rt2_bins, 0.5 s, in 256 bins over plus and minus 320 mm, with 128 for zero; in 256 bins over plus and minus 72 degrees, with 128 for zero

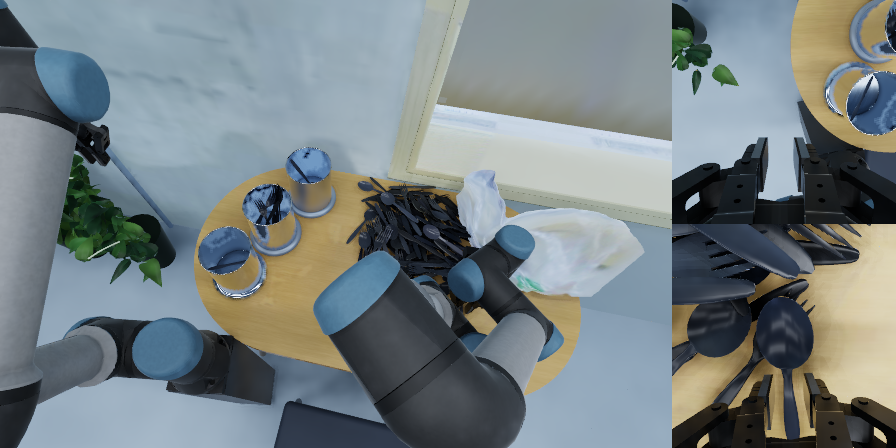R 173 -359 28, -21 9 -97, -11 -99 -7, 22. L 300 439 441, -2 0 -100, -18 -98 0, 20. Camera -109 -30 975, 48 2 -88, 5 -100 1

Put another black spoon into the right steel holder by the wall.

0 128 128 128 128 128 128 254 128 128 128 128 128 128 196
